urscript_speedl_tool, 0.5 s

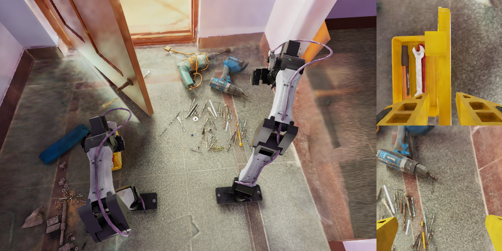R 334 702 589, 2 87 49, 100 1 -7, 94. L -332 835 349, -15 92 37, 97 6 24, 28. Camera 964, -1 88 47, 100 1 0

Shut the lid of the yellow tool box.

speedl(in_tool([0.000, 0.000, 0.000, 0.00, 0.00, 0.00]), a=5) # right
rq_move(0) # right
speedl(in_tool([-0.005, -0.070, 0.007, -0.58, 0.00, -0.26]), a=5) # left
rq_move(181) # left
